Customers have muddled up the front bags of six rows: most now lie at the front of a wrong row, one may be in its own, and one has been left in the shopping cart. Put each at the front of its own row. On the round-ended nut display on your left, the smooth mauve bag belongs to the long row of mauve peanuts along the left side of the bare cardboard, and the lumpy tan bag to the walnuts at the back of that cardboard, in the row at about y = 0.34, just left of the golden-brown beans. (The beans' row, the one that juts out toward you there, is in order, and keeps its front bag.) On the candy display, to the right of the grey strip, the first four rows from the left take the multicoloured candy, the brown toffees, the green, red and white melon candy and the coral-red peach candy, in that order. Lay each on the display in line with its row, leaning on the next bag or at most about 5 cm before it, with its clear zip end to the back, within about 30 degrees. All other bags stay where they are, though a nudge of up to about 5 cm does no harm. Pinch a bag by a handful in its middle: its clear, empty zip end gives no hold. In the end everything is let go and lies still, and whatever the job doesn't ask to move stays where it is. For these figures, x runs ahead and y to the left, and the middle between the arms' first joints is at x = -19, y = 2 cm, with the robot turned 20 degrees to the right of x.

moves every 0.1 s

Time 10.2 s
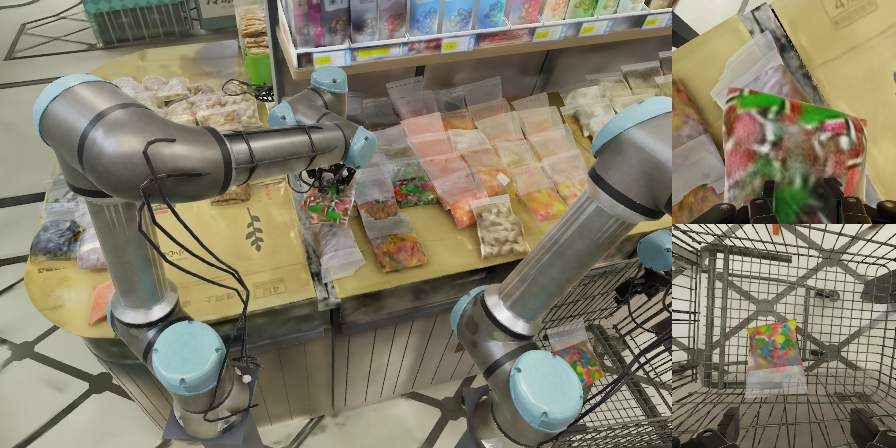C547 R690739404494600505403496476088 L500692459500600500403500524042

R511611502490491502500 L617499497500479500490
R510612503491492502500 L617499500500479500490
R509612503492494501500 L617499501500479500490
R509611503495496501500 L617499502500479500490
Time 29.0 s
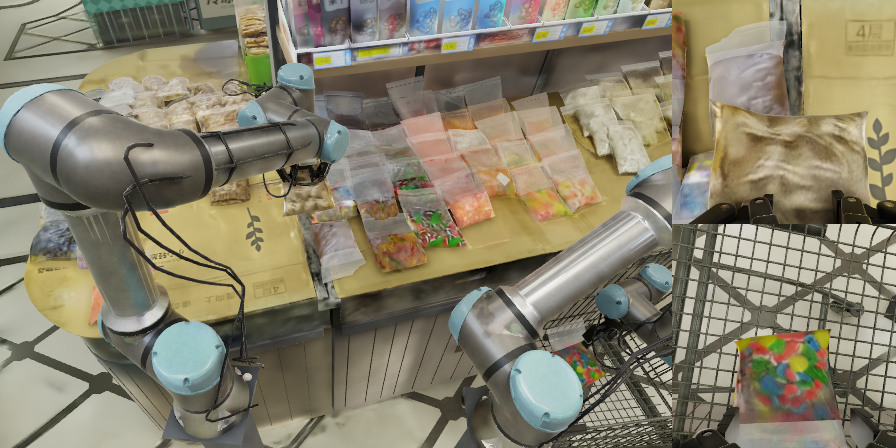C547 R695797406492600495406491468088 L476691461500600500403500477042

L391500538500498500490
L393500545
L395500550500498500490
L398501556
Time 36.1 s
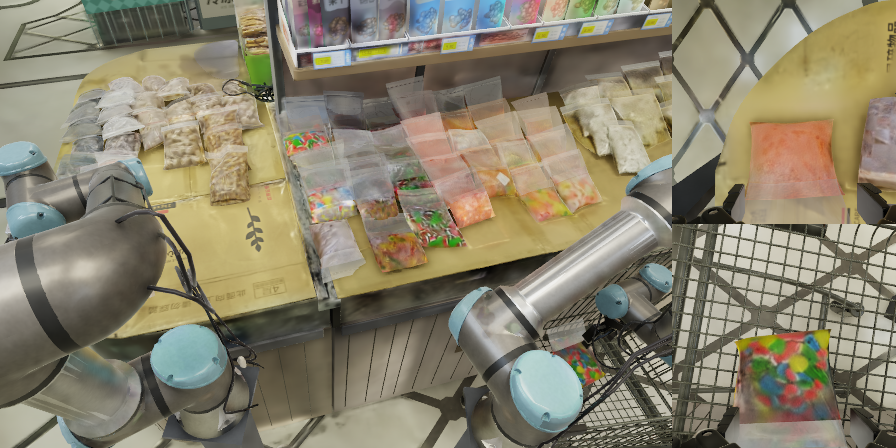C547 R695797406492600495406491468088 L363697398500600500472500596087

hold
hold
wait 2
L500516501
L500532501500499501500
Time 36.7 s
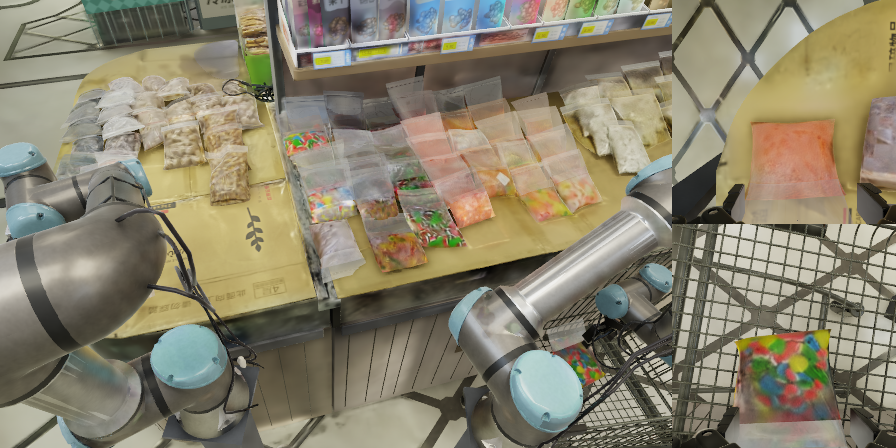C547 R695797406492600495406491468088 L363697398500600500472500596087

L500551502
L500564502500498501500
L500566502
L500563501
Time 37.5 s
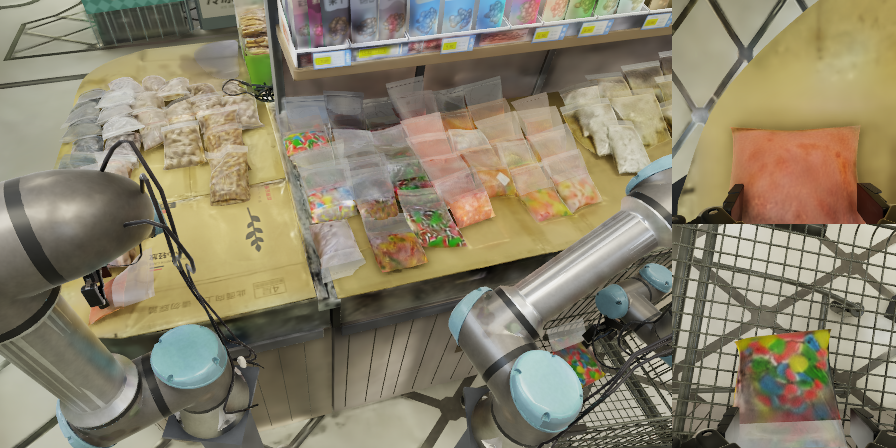C547 R695797406492600495406491468088 L363721399500600500470500595087

L500508500500500500460
L500504500
L500502501500500500460
L500501501500500500460
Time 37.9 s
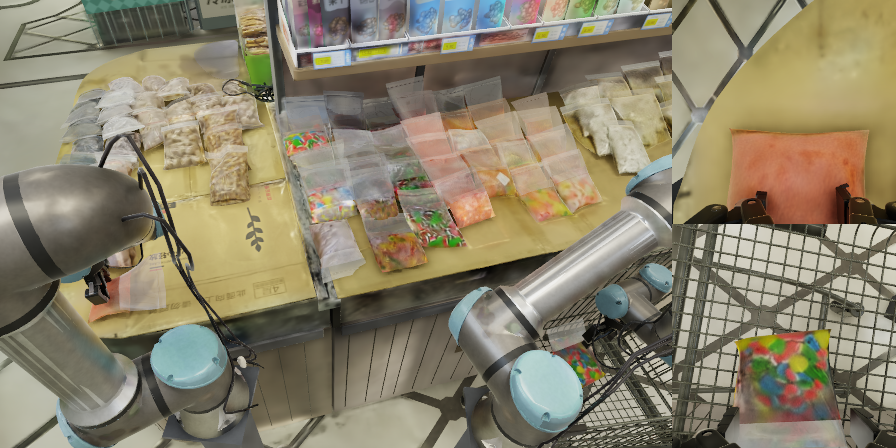C547 R695797406492600495406491468088 L363723399500600500470500595049

L500500501500500500460
L500499500500500500460
L500488499500500500460
L501478498500500500461
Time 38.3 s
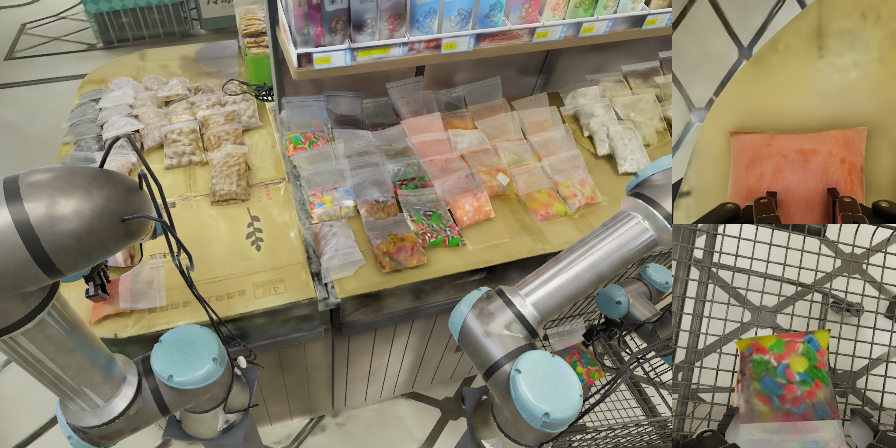C547 R695797406492600495406491468088 L363722399500600499470500595036

L501467499500500500463
L500458500500500500463
L500444500500500500463
L500432500
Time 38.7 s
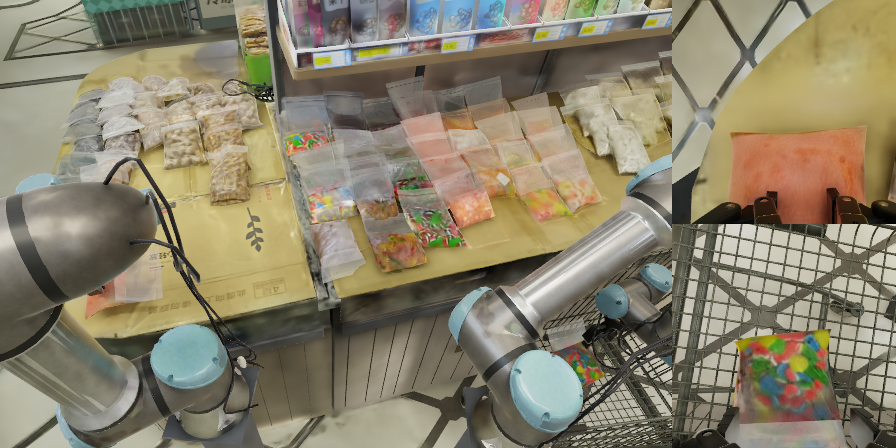C547 R695797406492600495406491468088 L363713398500600499470501595036

L500429500
L500429500
L500446500
L500463500
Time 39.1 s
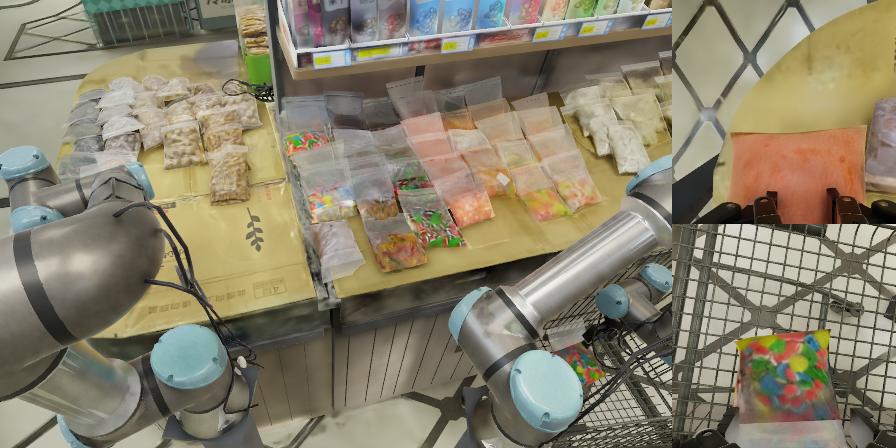C547 R695797406492600495406491468088 L363698398500600499470501595036

L500478500
L500487500
L500493500
L500498500
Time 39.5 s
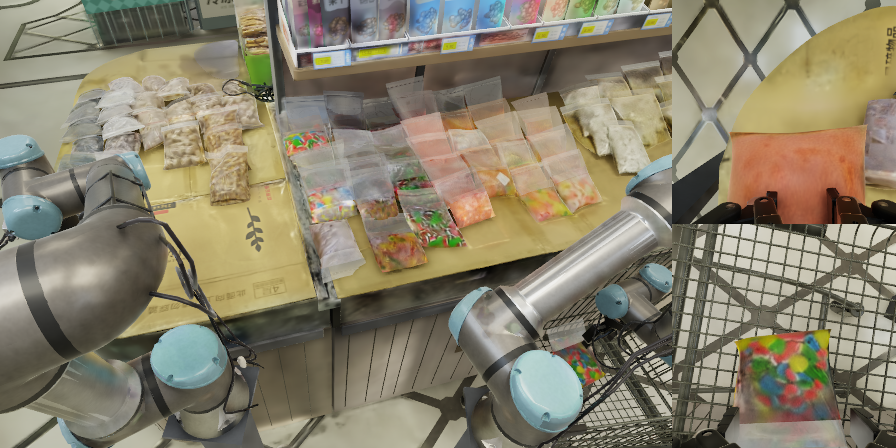C547 R695797406492600495406491468088 L363693398500600499470501595036

hold
L500503500
L500504500
L500504500
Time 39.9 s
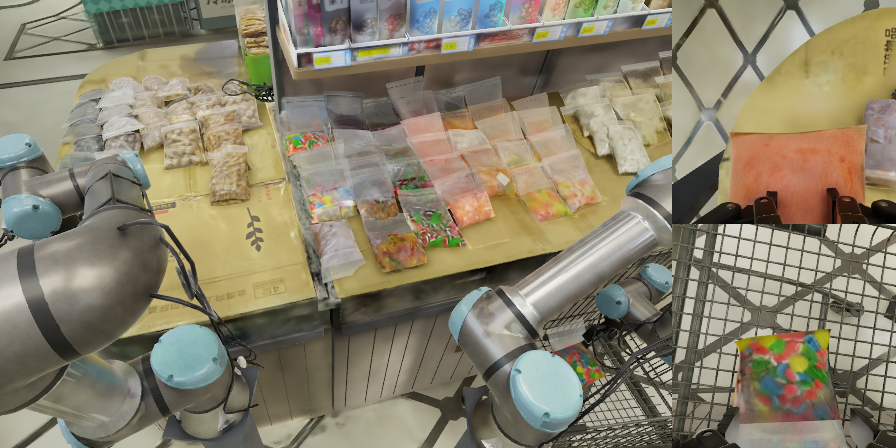C547 R695797406492600495406491468088 L363693398500600500470500595036

L500504500
L500503500
hold
hold
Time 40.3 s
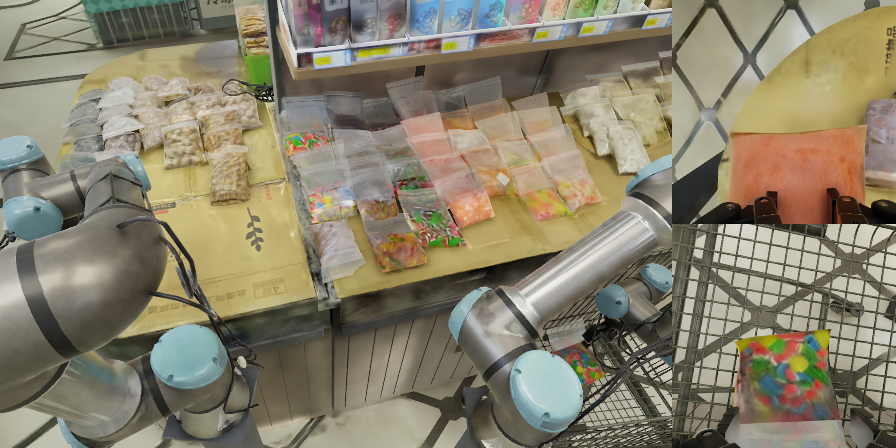C547 R695797406492600495406491468088 L363694398500600499470501595036

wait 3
L514499503500498500490
L529498506500495500490
L555498512501490500490
L576499517500487500490
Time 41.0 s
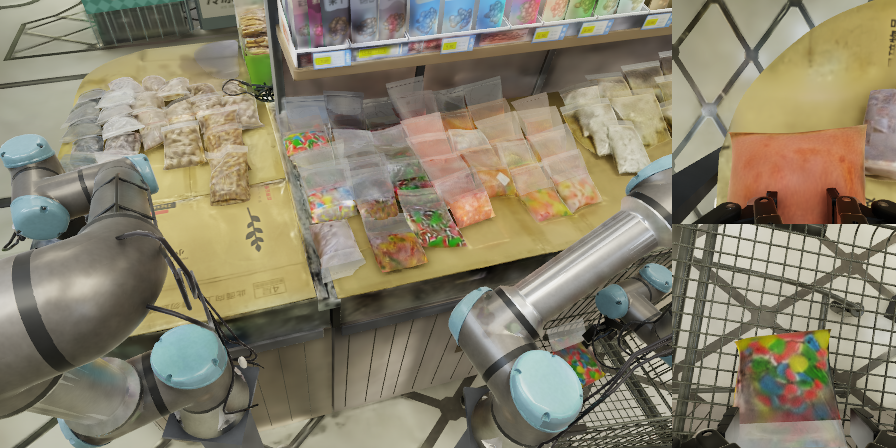C547 R695797406492600495406491468088 L369694400500600499466501594036

L593499521500484500490
L603499522500482500490
L609499523500481500490
L611499523500480500490
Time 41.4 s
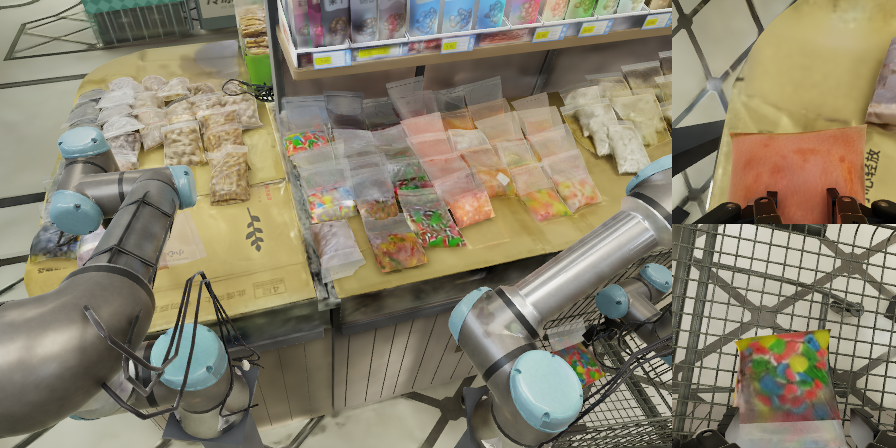C547 R695797406492600495406491468088 L389693405500600499455501589036

L612499523500480500490
L613499523500480500490
L613499523500480500490
L613499522500480500490
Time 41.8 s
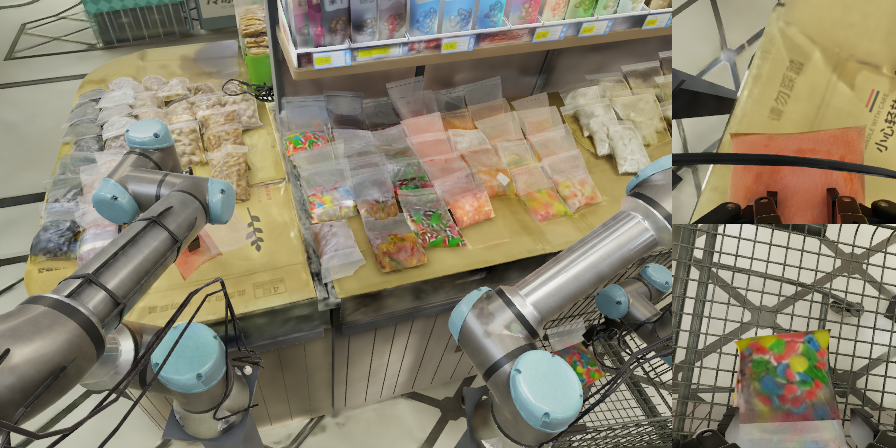C547 R695797406492600495406491468088 L416693411500600499441500581036

L614499522500480500490
L614499523500480500490
L615498524501480500490
L615498524501480500490
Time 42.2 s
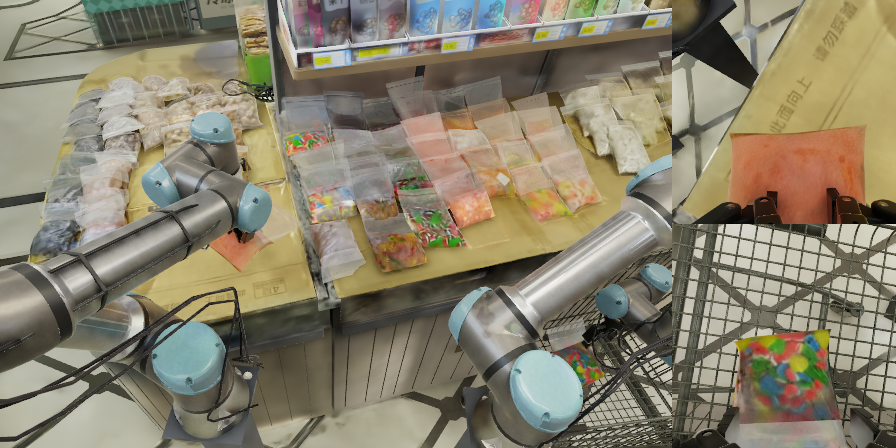C547 R695797406492600495406491468088 L447693417500600499427500568036

L615498524500480500490
L615498524500480500490
L615498524500480500490
L615498524500480500490
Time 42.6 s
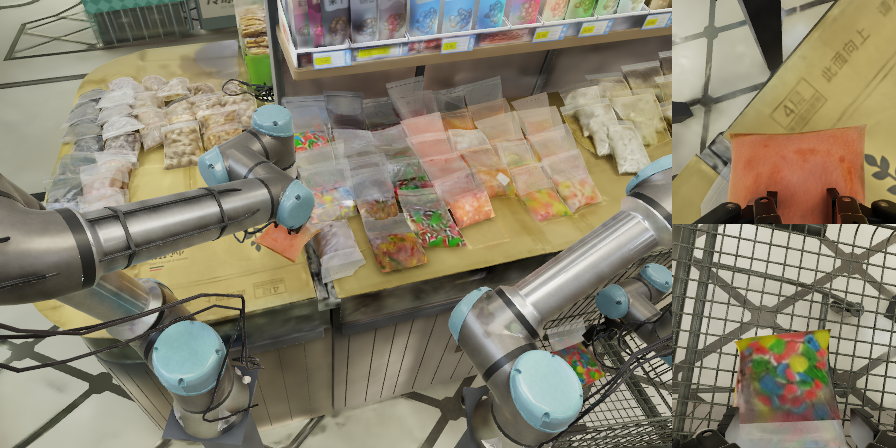C547 R695797406492600495406491468088 L474692423500600499416500555036

L615499525500480500490
L615499525500480500490
L615499525500480500490
L615499525501480500490
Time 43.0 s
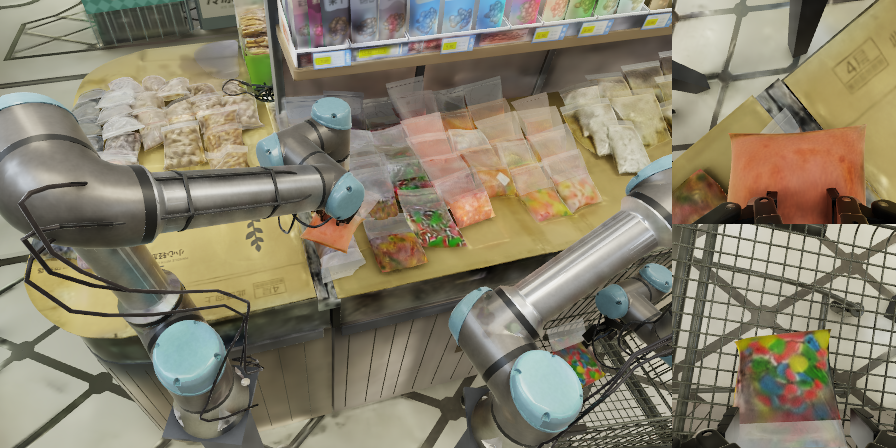C547 R695797406492600495406491468088 L501692429500600499408500540036

L615499525501480500490
L615499525501480500490
L615499525500480500490
L614499524500480500490
